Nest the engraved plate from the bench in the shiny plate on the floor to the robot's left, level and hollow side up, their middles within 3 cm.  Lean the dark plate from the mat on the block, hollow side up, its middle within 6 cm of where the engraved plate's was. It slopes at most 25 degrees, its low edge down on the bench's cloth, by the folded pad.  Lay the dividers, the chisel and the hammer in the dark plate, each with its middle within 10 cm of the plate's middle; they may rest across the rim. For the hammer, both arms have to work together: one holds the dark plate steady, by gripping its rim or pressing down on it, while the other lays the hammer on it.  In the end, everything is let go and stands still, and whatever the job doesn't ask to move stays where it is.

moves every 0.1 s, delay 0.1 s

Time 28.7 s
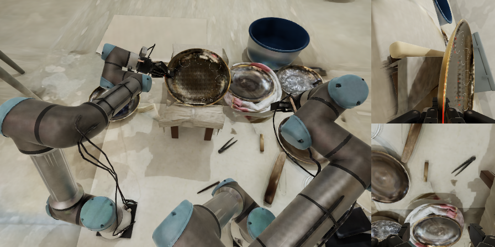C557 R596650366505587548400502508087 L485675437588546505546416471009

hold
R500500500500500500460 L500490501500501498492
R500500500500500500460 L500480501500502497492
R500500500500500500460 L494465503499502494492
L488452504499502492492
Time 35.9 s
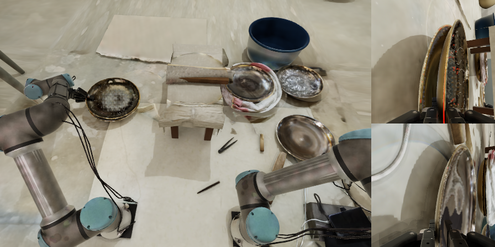C557 R690748364455553572473415545012 L358738451586549512549413499010

R500500500500500500492
R500500500500500500492
R500500500500500500492
R501490498501500501492 L501498500499500503525
R502480497502500501492 L503496500499500506525
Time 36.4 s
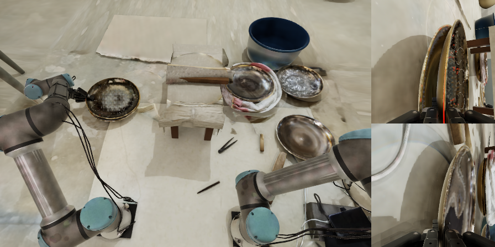C557 R690748364455553572473415545008 L358738451586549512550413499010

R502461495504500502492 L505496500498500513525
R504444494506501503492 L507497500497500518525
R499431494507500504491 L503499499496500524518
R494421495507499504490 L499500499496500528500
R481417498507497503490 L493496498496500529500
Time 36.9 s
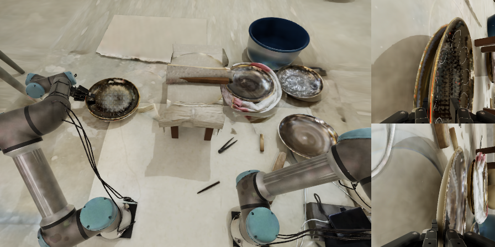C557 R691737363453548574475412541010 L359737451579561511561421500034

R470415502507495502490 L488491498496500528500
R454417507506493500490 L482481497496500526500
R442420511506491499490 L478472497497499524500
R431423516505490498490 L478453494499501514500
R424426518505489498490 L478437493501502505500
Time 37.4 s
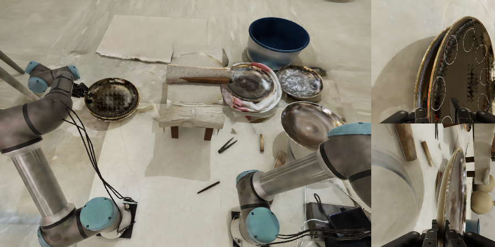C557 R681712364449542575474409534010 L355732450559581508581441503034

R419430520504488498490 L508430490504504497500
R416432521504488498490 L536428488505505492500
R414436524504488497490 L565432487507505489500
R412439526504488497490 L586437486507505487500
R411444529505488497490 L598442485507505487500
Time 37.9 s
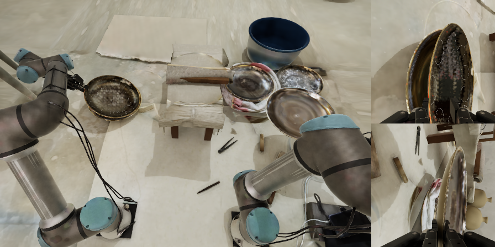C557 R657691370441541570469409526010 L359712448560579509580440498034

R410447532505488498490 L602445485507505487500
R408452535505488498490 L604446485506505487500
R407456537505487498490 L605447485506505487500
R406461540505487498490 L606447485506505487500
R405465542505487498490 L606447485507505486500
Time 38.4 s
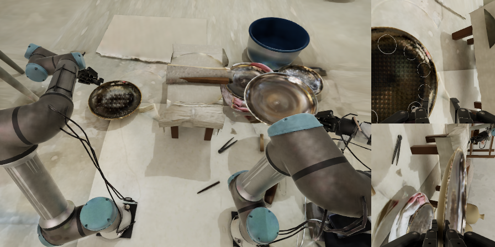C557 R631676380433539564463409517010 L389695444571570512571430489034

R405470545506488498490 L606447484507505486500
R405473547506488498490 L606447484507505486500
R405478549506488498490 L606447484506505487500
R405482550506488499490 L606447484506505487500
R405486552506488499490 L602449484506504488500
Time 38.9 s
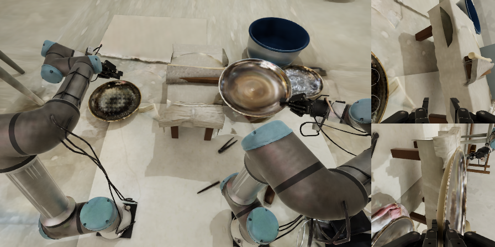C557 R603667394426537557460409507010 L421678440580558513559422480034

R405488553506489499490 L599450485506504488500
R405490554506489499490 L584458487505504490500
R405490554506489499490 L570465488504503491500
R405490554506489499490 L548477491503502494500
R405491554506488499490 L530487494501502496500
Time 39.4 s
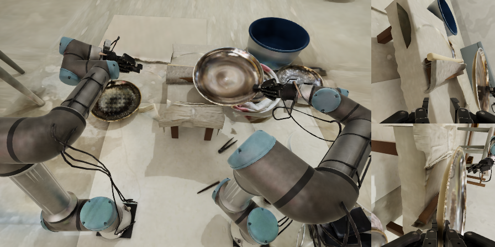C557 R575663410421535550458409497010 L448664437587548513549417473034

R410501551505489499490 L516494496
R416511547505490500490 L508499498
R436526536504492500490 L504501499
R453539525503494500490 L502502499
R471540515502496500490 L501502500
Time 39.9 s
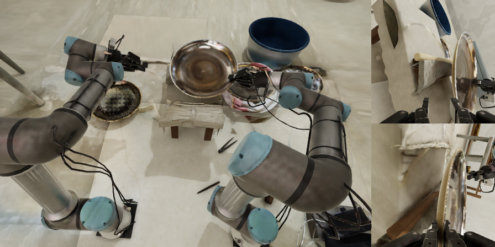C557 R550665425416534543458410488010 L454661435588545512547416471034

R483538508 L500502500
R491532504 L500502500
R495527501 L499502500
R498518500
R499513500
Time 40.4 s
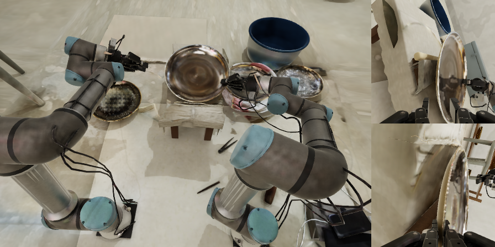C557 R545676428415533541458411485009 L454661435588545512546416472034

R499508500
R499505500
R499503500
R499502499
R499502499
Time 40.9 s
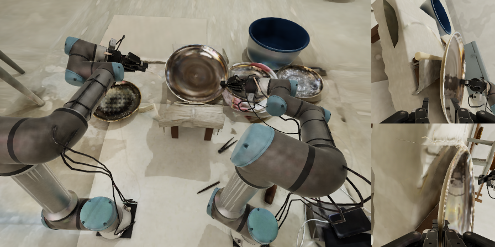C557 R545678428415533541458411485008 L454662435588545512547416472034

hold
hold
hold
hold
hold
R500498500500500500532
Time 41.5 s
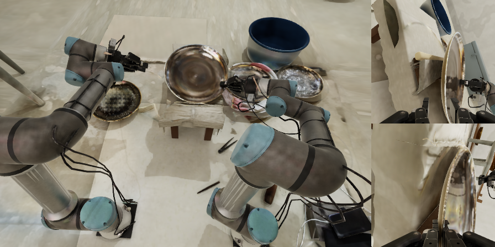C557 R544678428415533541458410486008 L454662435588545512547416472034

R499497500500500500532
R502496498500501500532
R505494497500501500532
R514491493500500500528
R522490490500500500512
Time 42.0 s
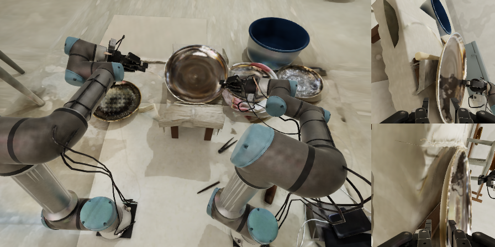C557 R545678427415533541458410486033 L454662435588545512547416472034

R536486483
R548482478501499499500
R556487465508492490500
R560492454514484481500
R552503447523474471500
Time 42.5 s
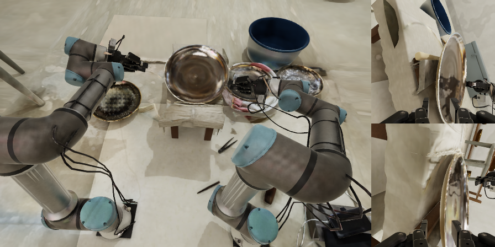C557 R556675422415535540456412484040 L454662435588545512547416472034

R544512442529466463500
R535521442532459459500
R529529444534455457500
R524536448534451457500
R520541451533448458500
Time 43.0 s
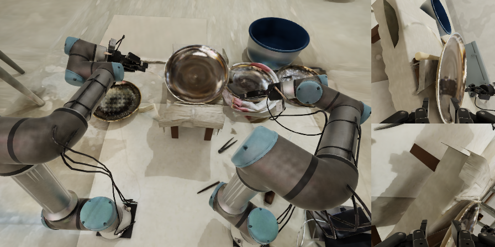C557 R568679405421556524442442443040 L454662435588545512547416472034

R515548455531445460500
R512553459529443461500
R507558464526440463500
R504562468523438464500
R499567472520436466500
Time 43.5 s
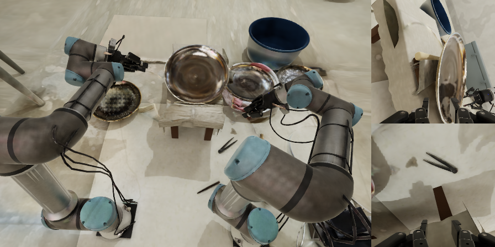C557 R572694392442581506472487405040 L454662435588545512547416472034

R496570475518435467500
R491576478515437470500
R487581479512440472500
R483582482509450477500
R480581484505459482500
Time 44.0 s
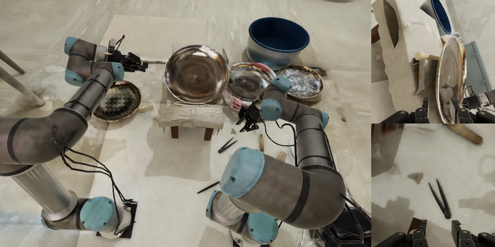C557 R570716385473596494536504407040 L454662435588545512547416472034

R481570487503471487500
R482560489501480491500
R487541492501487495500
R492526495500493497500
R496514497500496498500
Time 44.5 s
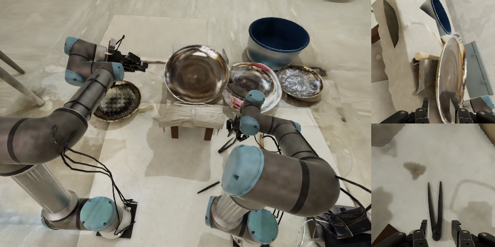C557 R564736381488599491562500422040 L454662435588545512547416472034

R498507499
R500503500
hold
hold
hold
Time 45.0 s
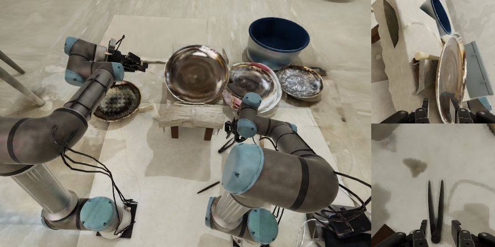C557 R563739380490599490564499423040 L454662435588545512547416472034

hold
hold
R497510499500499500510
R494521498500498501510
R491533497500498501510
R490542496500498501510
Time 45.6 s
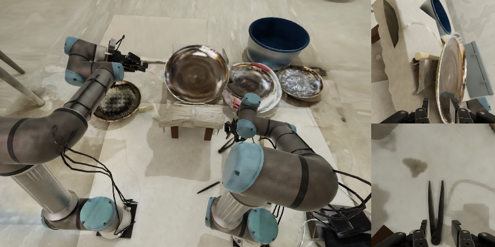C557 R563741380490599490565499424042 L454662435588545512547416472034

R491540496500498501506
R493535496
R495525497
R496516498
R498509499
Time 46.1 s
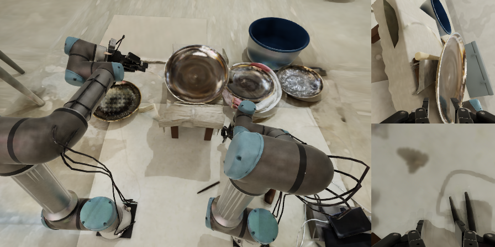C557 R561752379489599490566500425050 L454662435588545512547416472034

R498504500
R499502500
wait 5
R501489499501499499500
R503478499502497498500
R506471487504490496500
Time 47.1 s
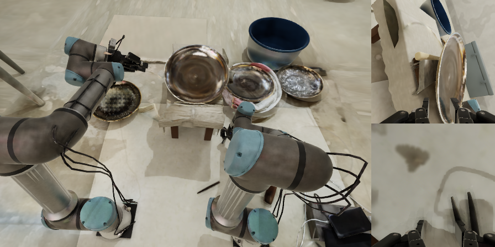C557 R560753379489599490567500425050 L454662435588545512547416472034

R509467476507484494500
R511476464509479493500
R511488454510475491500
R510505461508479493500
R508520469506484494500
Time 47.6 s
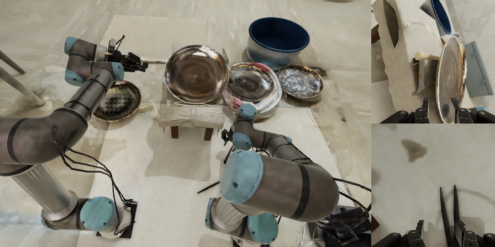C557 R563746371496600496578501437050 L454662435588545512547416472034

R505525481504490496500
R504527489502495498500
R502520495
R502513497
R501507499
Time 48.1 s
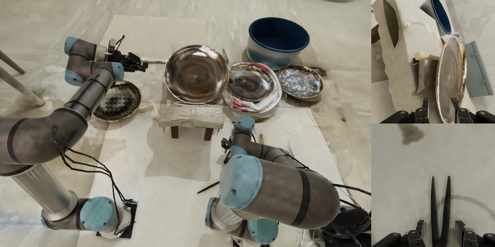C557 R564752365500600500584500446050 L454662435588545512547416472034

R501503499
R501502500
hold
hold
hold
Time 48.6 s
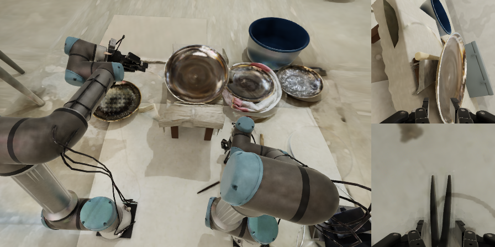C557 R564753365500600500584500446050 L454662435588545512547416472034

hold
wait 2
R500499500500499500460
R500499500500499500460
R500499500500499500460
hold
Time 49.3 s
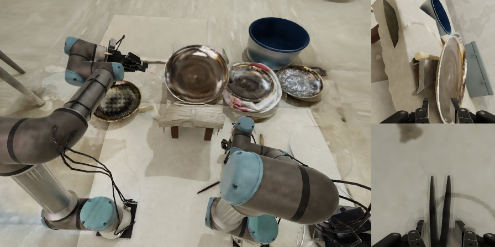C557 R564753365500600500585500447046 L454661435588545512547416472034

R500499500500500500460
R500500500500501500473
R500500501500501500487
R500500501500501500487
R500500501500500500531
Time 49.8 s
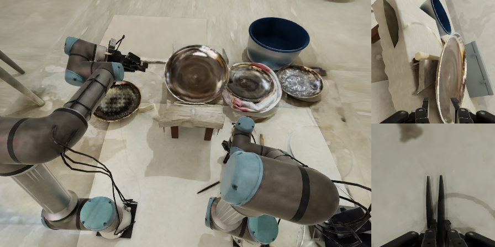C557 R564753365500600500585500447013 L454661435588545512547416472034

R500500500500500500531
R500500500500500500531
R500500499500500500531
R497500499500499500528
R494501498500497500512
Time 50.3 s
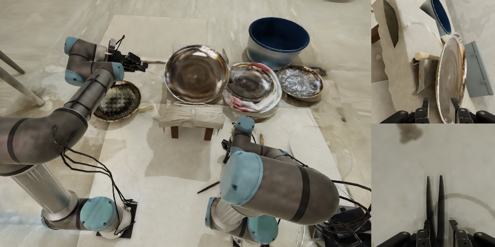C557 R564753365500600500584500446038 L454661435588545512547416472034

R493502498500497500500
R493503497500497500500
R494503498
R496502498
R498501499
